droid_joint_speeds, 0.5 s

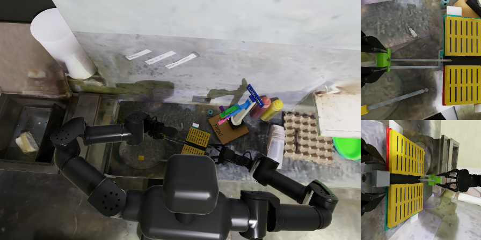R joints -12 -77 64 -121 -30 -11 14, 289 -116 143, 29 85 -43, 96 -26 13, 48. L joints -82 59 -104 -133 22 51 -45, 355 138 167, 5 -26 -96, -96 26 -13, 24. Camera 37 29 1284, 34 2 -94, 8 -100 1

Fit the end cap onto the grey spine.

[0.00, 0.00, 0.00, 0.00, 0.00, 0.00, 0.00, 0.97, 0.02, -0.08, 0.04, -0.02, 0.06, 0.10, 0.05, 1.00]
